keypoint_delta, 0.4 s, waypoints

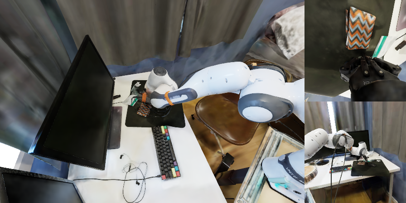R -50 728 568, -26 95 18, -93 -30 21, 0. Camera 746, 0 79 61, 100 0 0

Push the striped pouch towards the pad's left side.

R500495496498500501498500501
